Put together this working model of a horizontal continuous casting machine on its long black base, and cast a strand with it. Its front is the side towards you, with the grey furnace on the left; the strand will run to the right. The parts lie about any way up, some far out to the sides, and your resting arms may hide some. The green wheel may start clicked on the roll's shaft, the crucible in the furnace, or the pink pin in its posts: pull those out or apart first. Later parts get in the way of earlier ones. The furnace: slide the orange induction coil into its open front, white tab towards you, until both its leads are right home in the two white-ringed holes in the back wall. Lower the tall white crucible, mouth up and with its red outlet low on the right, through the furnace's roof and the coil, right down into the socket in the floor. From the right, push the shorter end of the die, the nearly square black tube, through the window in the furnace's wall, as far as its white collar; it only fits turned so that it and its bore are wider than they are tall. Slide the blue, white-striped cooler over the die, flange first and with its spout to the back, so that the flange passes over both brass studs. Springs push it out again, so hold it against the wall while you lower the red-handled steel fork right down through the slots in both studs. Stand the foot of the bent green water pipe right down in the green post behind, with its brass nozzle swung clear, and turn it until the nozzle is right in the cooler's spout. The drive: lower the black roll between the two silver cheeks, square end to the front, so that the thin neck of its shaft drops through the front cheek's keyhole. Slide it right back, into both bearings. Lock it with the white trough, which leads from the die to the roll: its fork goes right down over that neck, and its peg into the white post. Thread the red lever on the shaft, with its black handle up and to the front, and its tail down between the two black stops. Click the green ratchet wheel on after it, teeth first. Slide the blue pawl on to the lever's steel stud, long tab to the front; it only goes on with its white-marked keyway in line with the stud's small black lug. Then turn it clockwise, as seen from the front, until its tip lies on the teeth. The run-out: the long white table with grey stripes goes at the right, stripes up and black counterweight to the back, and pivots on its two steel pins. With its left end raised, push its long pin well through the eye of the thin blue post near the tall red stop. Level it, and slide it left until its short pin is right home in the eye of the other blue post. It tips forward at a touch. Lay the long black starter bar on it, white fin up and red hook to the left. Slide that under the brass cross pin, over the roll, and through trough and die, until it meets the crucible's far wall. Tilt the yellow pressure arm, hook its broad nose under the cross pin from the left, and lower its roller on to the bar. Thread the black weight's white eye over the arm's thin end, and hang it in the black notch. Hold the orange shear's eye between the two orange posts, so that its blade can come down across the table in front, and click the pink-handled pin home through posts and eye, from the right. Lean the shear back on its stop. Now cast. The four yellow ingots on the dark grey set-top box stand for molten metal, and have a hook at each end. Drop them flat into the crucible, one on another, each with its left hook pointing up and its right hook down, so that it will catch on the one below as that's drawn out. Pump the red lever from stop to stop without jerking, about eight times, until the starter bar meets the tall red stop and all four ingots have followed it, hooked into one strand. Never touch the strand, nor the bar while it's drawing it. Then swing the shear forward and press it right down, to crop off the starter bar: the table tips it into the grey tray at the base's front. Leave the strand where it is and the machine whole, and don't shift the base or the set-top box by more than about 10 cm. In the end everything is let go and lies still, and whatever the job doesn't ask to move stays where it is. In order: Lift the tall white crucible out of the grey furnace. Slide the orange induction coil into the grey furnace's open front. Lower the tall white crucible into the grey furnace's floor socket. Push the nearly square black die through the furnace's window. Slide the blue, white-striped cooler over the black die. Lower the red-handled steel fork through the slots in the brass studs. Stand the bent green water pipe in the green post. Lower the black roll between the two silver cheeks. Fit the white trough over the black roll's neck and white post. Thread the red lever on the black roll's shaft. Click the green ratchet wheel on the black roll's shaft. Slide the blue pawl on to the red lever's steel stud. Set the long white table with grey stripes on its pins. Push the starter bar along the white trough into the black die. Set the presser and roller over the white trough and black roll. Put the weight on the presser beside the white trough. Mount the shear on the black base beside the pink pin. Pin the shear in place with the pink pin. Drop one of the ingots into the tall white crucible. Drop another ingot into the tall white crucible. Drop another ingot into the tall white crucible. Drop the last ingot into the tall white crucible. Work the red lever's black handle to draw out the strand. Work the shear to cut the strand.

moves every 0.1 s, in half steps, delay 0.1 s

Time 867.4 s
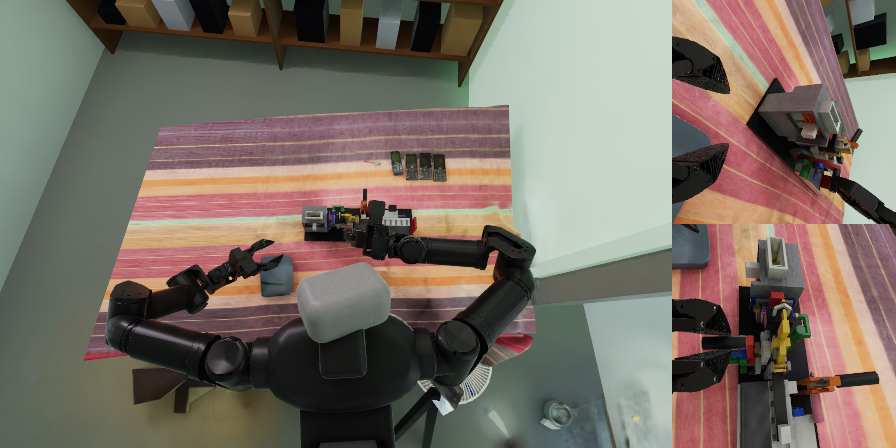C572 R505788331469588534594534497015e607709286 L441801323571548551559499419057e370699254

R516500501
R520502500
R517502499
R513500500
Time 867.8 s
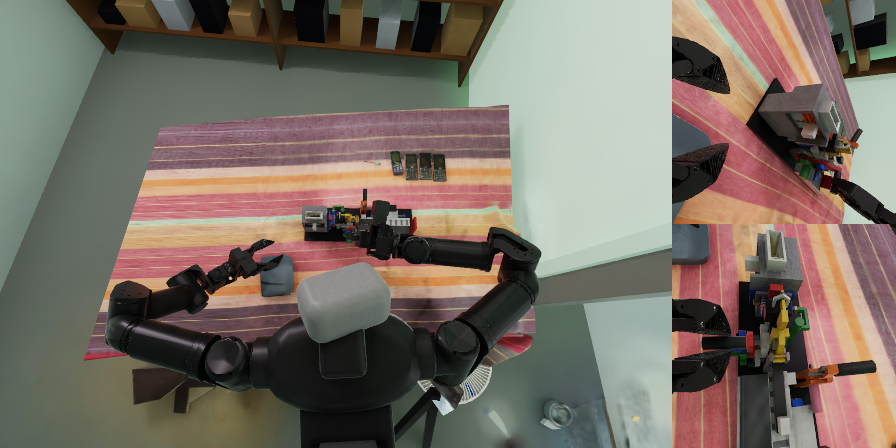C572 R509789331469588534594534497015e609708284 L441801323571548551559499419057e370699254

R510502500
R510502500
R510502500
R510502500
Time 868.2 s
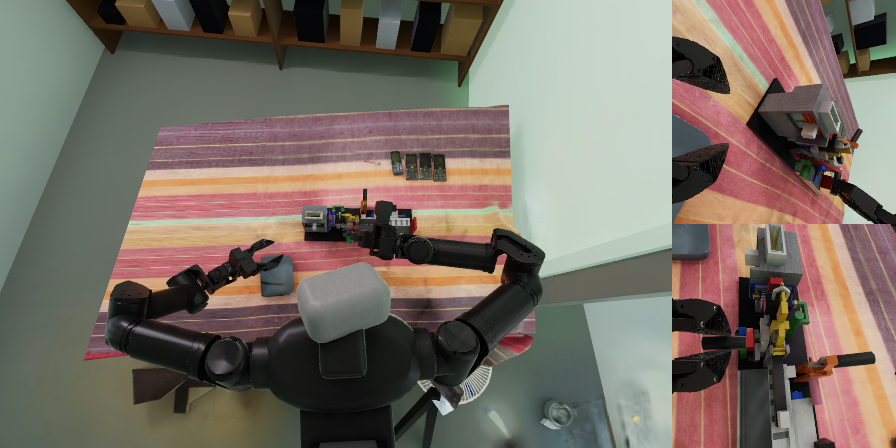C572 R511789331469589534594534497015e611707283 L441801323571548551559499419057e370699254

R508502501
R508502501
R507502500
R507502500
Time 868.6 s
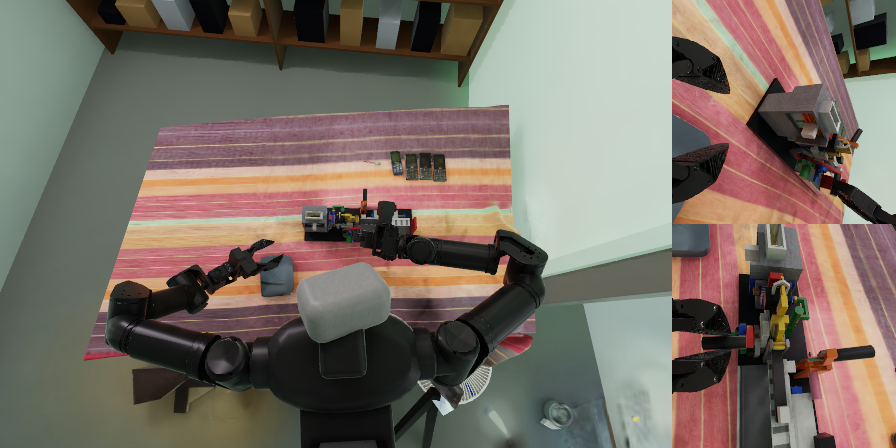C572 R513790331469589534594534497015e612706282 L441801323571548551559499419057e370699254

R506502501
R506502501
R508504501
R508504501
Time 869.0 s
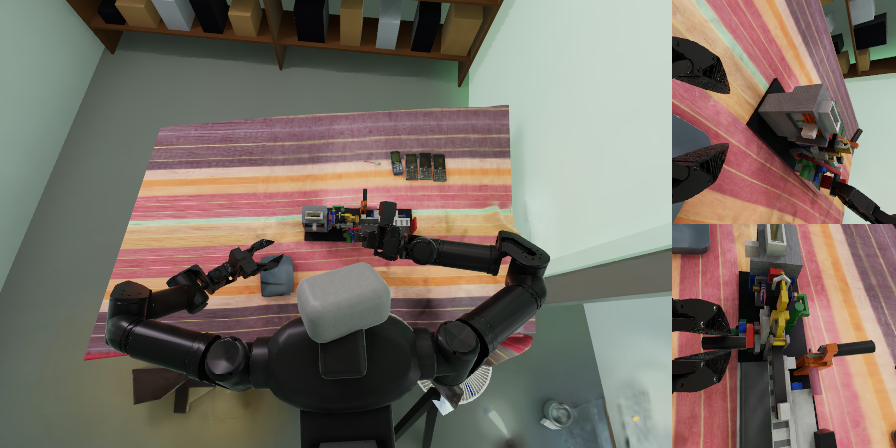C572 R514791331469589534594534497015e613706281 L441801323571548551559499419057e370699254

R508504501
R507504500
R506502501
hold
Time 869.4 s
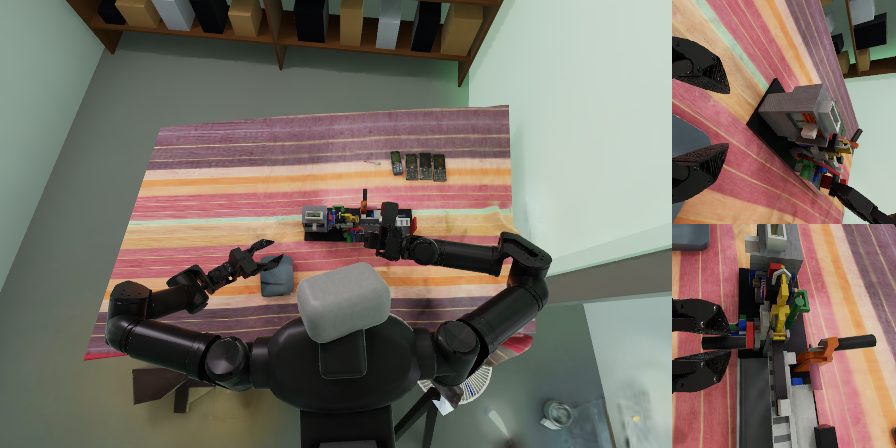C572 R516791331469589534594534497015e614706280 L441801323571548551559499419057e370699254

hold
hold
hold
R493494500
R486490501
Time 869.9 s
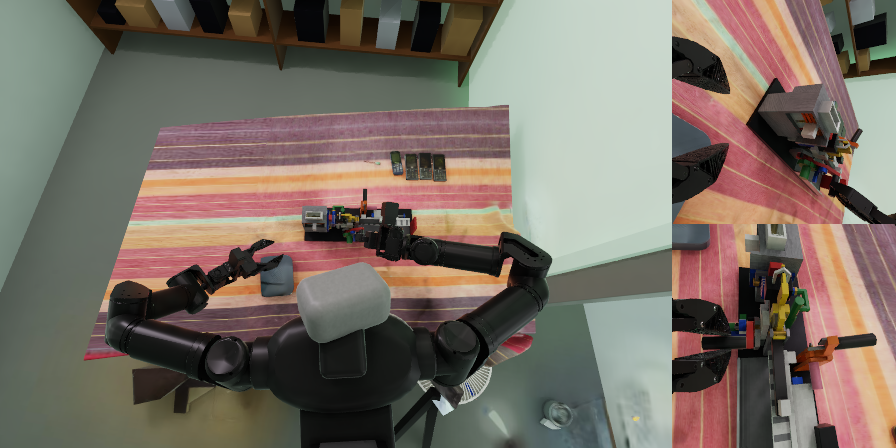C572 R516792331469589534594534497015e613706280 L441801323571548551559499419057e370699254

R476486501
R470484503
R474486502
R473490501
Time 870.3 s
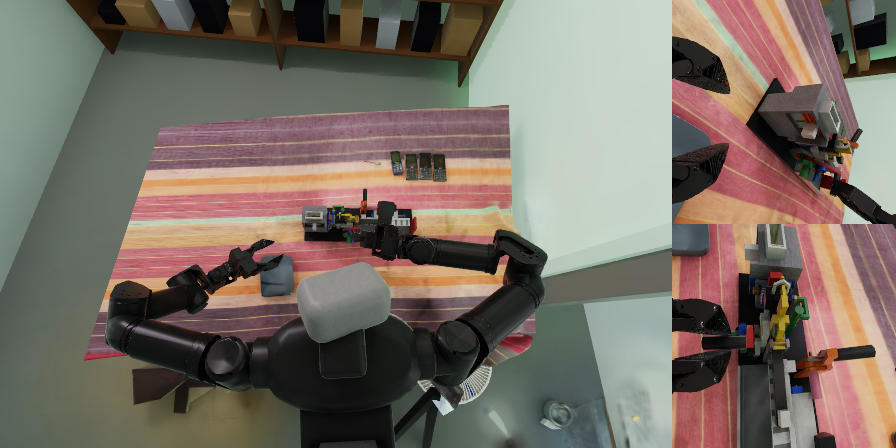C572 R512790331469589534594534497015e611707283 L441801323571548551559499419057e370699254

R470492500
R466492501
R476496501
R476498501
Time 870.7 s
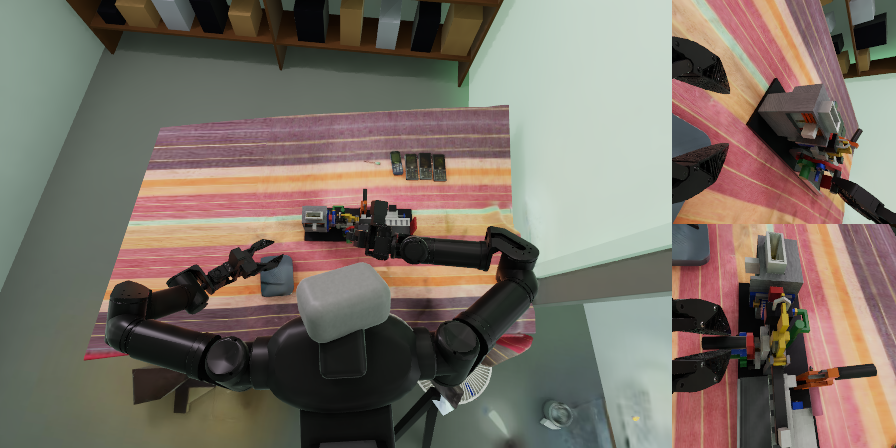C572 R507788331469589534594534497015e608708286 L441801323571548551559499419057e370699254

R471500502
R468502501
R473502501
R476506501
